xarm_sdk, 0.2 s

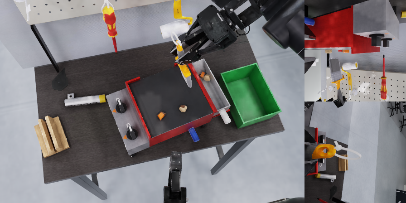R 493 -113 335, -15 82 -55, 99 17 -2, 24. L 301 -60 138, 95 -31 0, 0 0 100, 28. Camera 142 44 953, 38 -10 -92, -25 -97 0
right.set_servo_cartesian([492.7, -112.8, 334.7, -178.4, -56.4, 98.2])
right.set_gripper_position(189)
left.set_servo_cartesian([300.9, -59.8, 138.0, 89.9, 0.2, 71.7])
left.set_gripper_position(226)

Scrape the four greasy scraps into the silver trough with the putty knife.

right.set_servo_cartesian([478.1, -95.3, 332.6, -178.0, -56.5, 98.0])
right.set_gripper_position(0)
left.set_servo_cartesian([300.9, -59.6, 137.9, 90.0, 0.2, 71.7])
left.set_gripper_position(238)
